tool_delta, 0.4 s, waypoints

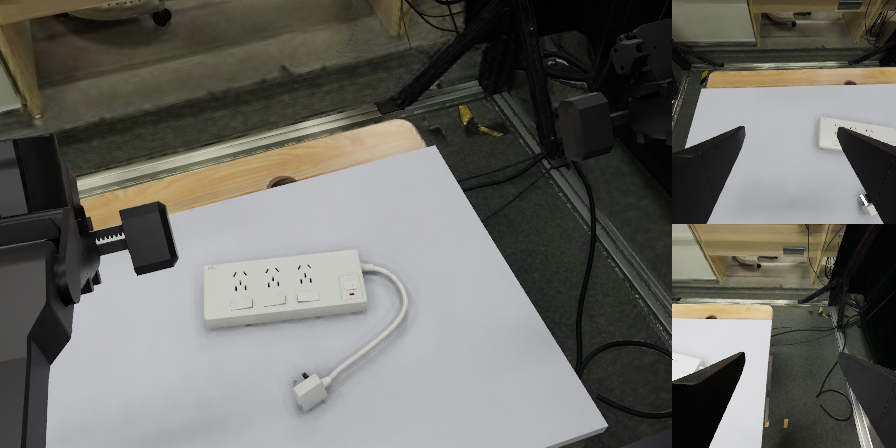R 300 523 580, -25 64 72, 94 -2 34, 86. L -254 554 409, -18 72 67, 96 -2 28, 86. Camera 803, 0 78 62, 100 0 0

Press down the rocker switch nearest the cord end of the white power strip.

L462624592491471507501
